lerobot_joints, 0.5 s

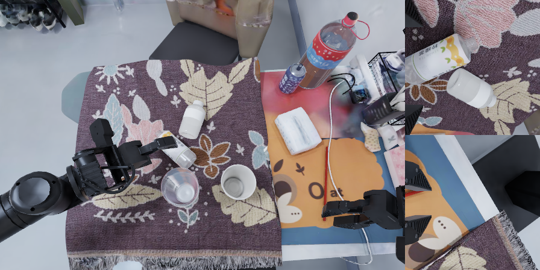R joints -53 -110 88 -121 18 -45 42, 161 -333 67, -10 38 -92, 57 78 26, 39. L joints -53 80 -76 -132 145 9 37, 379 136 94, 30 -51 -80, 24 -77 59, 108. Camera 188 37 761, 33 -2 -94, -6 -100 0
{"right_j1.pos": -53.0, "right_j2.pos": -110.4, "right_j3.pos": 87.7, "right_j4.pos": -121.4, "right_j5.pos": 17.9, "right_j6.pos": -45.1, "right_j7.pos": 42.2, "right_grip.pos": 37, "left_j1.pos": -52.5, "left_j2.pos": 80.3, "left_j3.pos": -75.7, "left_j4.pos": -132.0, "left_j5.pos": 145.3, "left_j6.pos": 9.2, "left_j7.pos": 36.8, "left_grip.pos": 100}

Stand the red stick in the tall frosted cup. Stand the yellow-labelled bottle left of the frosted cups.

{"right_j1.pos": -54.1, "right_j2.pos": -111.3, "right_j3.pos": 85.6, "right_j4.pos": -135.0, "right_j5.pos": 31.2, "right_j6.pos": -36.4, "right_j7.pos": 51.6, "right_grip.pos": 36, "left_j1.pos": -50.2, "left_j2.pos": 69.3, "left_j3.pos": -67.8, "left_j4.pos": -128.3, "left_j5.pos": 162.4, "left_j6.pos": -2.4, "left_j7.pos": 57.4, "left_grip.pos": 100}
